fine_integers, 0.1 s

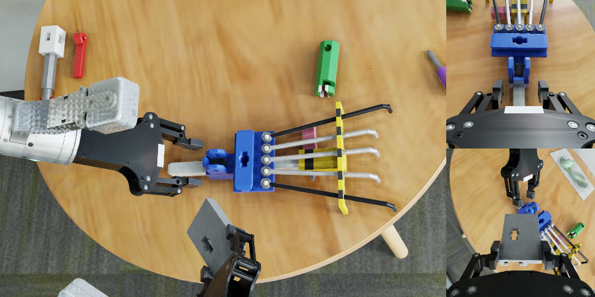R 378 -17 118, 67 31 -67, 71 -54 46, 47. L 495 60 45, 4 -65 -76, -100 -7 1, 39. Camera 309 -208 715, 28 31 -91, 10 -95 -29
37769,-1746,11815,23790,14561,12276,4673,49497,6037,4512,18851,-17472,6829,3852

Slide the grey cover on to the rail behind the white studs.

36741,-1843,10202,25103,12476,12727,180,49557,6086,4619,18851,-17476,6829,3810
